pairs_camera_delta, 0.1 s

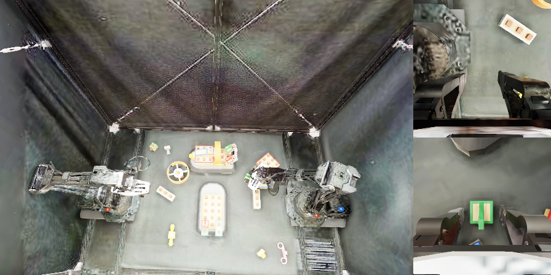R 227 214 1248, -29 25 92, 55 -75 37, 52. L -306 250 1024, 0 44 90, 100 3 -2, 45. Camera 1228, 0 -44 -90

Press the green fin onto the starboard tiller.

R: position x=+0 y=+1 z=+2 rotation rx=+0.0 ry=+0.0 rz=+0.1 grip=+1 | L: position x=+0 y=+0 z=+0 rotation rx=+0.0 ry=+0.1 rz=+0.0 grip=+1
